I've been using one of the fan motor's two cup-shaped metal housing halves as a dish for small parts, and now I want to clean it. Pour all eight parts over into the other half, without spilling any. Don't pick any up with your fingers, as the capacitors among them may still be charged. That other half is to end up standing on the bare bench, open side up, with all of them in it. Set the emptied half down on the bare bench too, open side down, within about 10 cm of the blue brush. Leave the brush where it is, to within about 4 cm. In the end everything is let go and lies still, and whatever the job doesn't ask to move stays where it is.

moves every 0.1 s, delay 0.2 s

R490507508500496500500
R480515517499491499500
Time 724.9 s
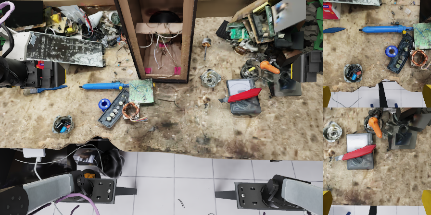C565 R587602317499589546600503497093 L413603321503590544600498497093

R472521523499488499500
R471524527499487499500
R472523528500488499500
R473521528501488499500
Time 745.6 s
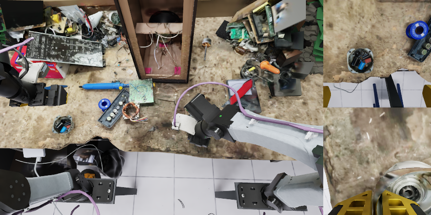C565 R515671299468594511529499596006 L400630317502597522600498499093

R510518491496500495495
R510517491496500495495
R509516492496500496495
R506510495498500497495
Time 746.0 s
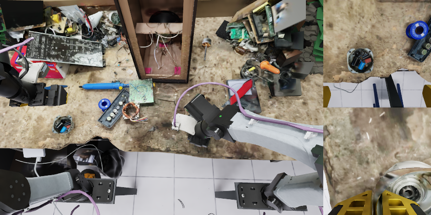C565 R515672298468594510529499596006 L400630317502597522600498499093

R503504498
hold
hold
hold
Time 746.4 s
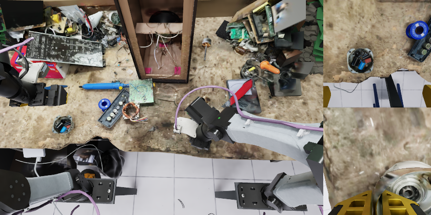C565 R517675296471595508529501596006 L400630317502597522600498499093

R500500500500500500525
R500500500500500500525
R501500500500500500518
hold
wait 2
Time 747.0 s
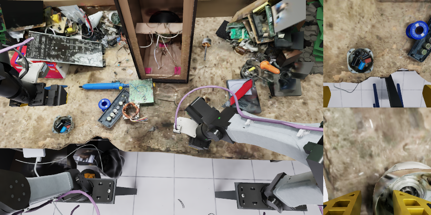C565 R517675297471595508529501596030 L400630317502597522600498499093

R506483499501499499500
R512465497501498498500
R516457503505493495500
R517455510509488491500
R524463520511484487500
R534470525511483484500
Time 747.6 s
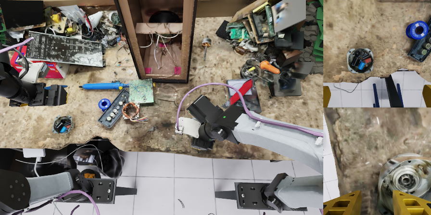C565 R518666296471595509521498598030 L400630317502597522600498499093

R541473531510483483500
R542473533510482483500
R535476528508485486500
R535481528506485486500
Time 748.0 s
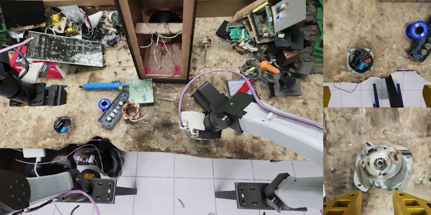C565 R526660304481597514505487599030 L400630317502597522600498499093

R537484528504485485500
R537486530504485485500
R538489531503485484500
R539491531501484484500
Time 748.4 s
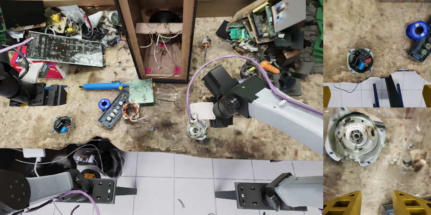C565 R535655313489598518490481598030 L400630317502597522600498499093

R539492531500485484500
R540494531500485484500
R540495530499484483500
R539496528498485484500
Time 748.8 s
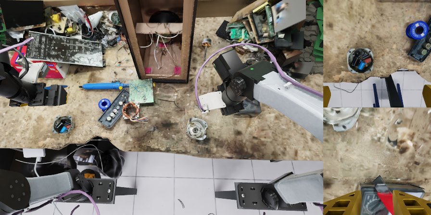C565 R543654322496598519476481595030 L400630317502597522600498499093

R538498527497485484500
R535500523497486485500
R532501520496487486500
R528501516496489488500
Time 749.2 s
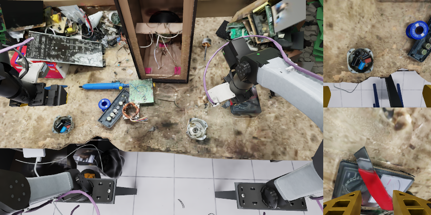C565 R553655331505598518461485591030 L400630317502597522600498499093

R525500513496491489500
R523500510496493490500
R521500508496494491500
R520500506497496491500
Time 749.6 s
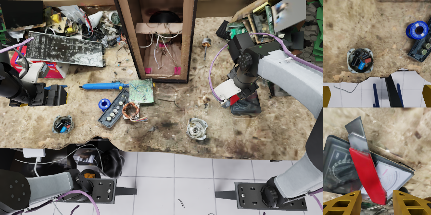C565 R559657337511598517448491585030 L400630317502597522600498499093

R519499505497497492500
R516498504497498493500
R516498505497499493500
R516499506497499493500
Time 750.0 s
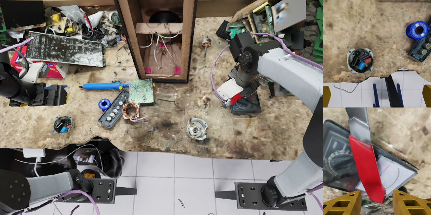C565 R561658338514598516444494583030 L400630317502597522600498499093

R517500504497499493500
R516499502497500494500
R514497501498501495500
R512496501498501495500
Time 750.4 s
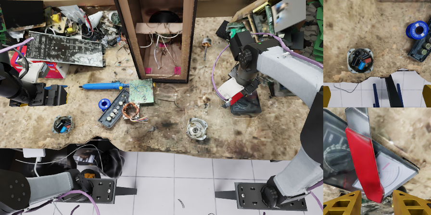C565 R562659340515598516441496581030 L400630317502597522600498499093

R512496501498502496500
R512496501498502496500
R512497500498502496500
R510498499498502496500
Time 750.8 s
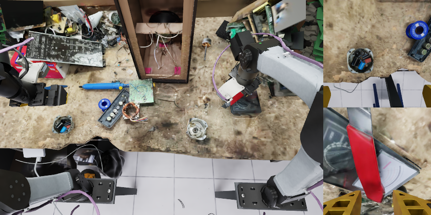C565 R563659340516597516441497580030 L400630317502597522600498499093

R507499497498501497500
R503500497
R502500498
hold
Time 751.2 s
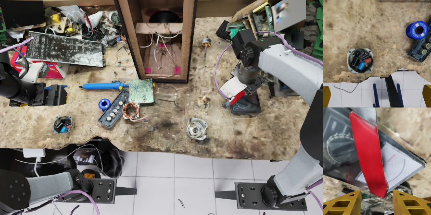C565 R565658340519597514442500581030 L400630317502597522600498499093

hold
hold
hold
R499504501500500500521 L493513498496500500500
R499509501500500500521 L487526496492501501500
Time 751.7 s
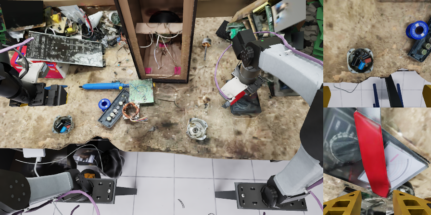C565 R566658340520597514442500581030 L400630317502597522600498499093

R499514501500500500511 L481539494488501501500
R499512501 L482533497490501502500
R499515501 L480535500491502503500
R500517500 L480535501493503504500
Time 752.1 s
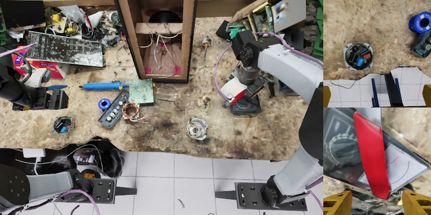C565 R566659340520597513442501581050 L399637314504599514600496500093

R500519499 L479539500492502504500
R500518500 L480536499493502503500
R500516500 L482530501495502504500
R500514501 L484525502496502504500
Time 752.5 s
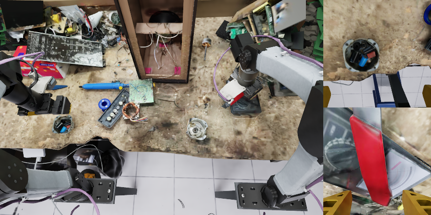C565 R566662340520597513442501581050 L396647313504600506600496500093

R500513500 L486522501496502504500
R500512500 L488520501496502503500
R500512499 L488518500496502503500
R500511499 L490516500497502502500
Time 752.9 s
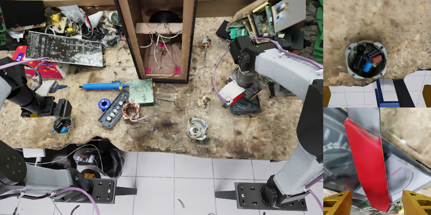C565 R566664340520597513442501581050 L393653314502600504600498499093

R500511499 L490516499496501502500
R500511499 L491516498496501502500
R500512499 L491517498496501502500
R500511498 L492515497496501502500
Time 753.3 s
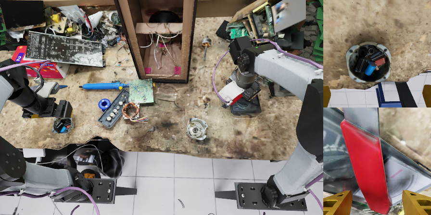C565 R566665340520597513442501581050 L392655314502600503600498498093

R501510498 L492512498497501502500
R500509498 L492510498497501502500
R500508498 L493509498497501502500
R500508498 L493509498497501501500
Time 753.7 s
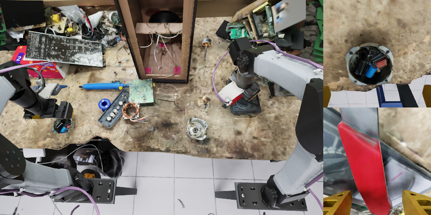C565 R566666340520597513442501581050 L391657314501600502600499498093

R500508498 L494509498497501501500
R500506499 L495507498497501501500
R500503500 L497504498
hold
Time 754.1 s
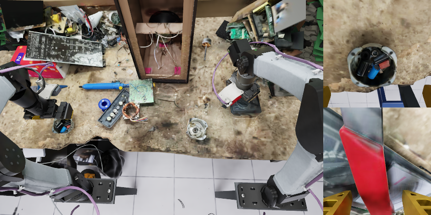C565 R566668340520597513442501581050 L390659314501600501600499498093

hold
hold
hold
hold
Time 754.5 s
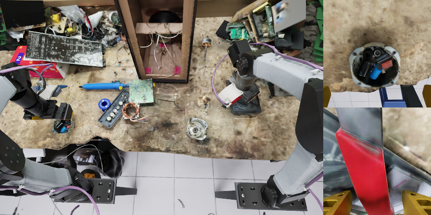C565 R566668340520597514442500581050 L390660314500600500600500497093

R500500500501500500473
R500500500501500500473
R500499500501500500486
R500499499500500500491
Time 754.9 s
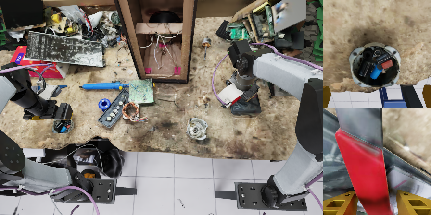C565 R566669340520597514442500581035 L389660313500600500600500497093

R500499499500500500491
R500499499500500500491
R501498498500502500490 L500509499
R501497498500503500490 L500518497
R503497495500509500490 L500525497
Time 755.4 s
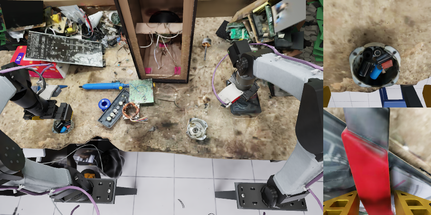C565 R566669340520597514442500581033 L389660313500600500600500497093

R504497494500513500490 L498524500
R504497493499515500490 L497518504503501502500
R505497491499517500490 L496514506503501502500
R505497491498517500490 L496511505503501502500
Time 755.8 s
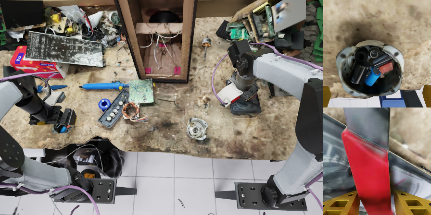C565 R566669340520597514447499585033 L390667310501600496600498498093

R505497491498517500490 L496510505
R505497491498515500490 L497508503
R505498490497515500490 L497507503
R505498489496515500490 L498507503
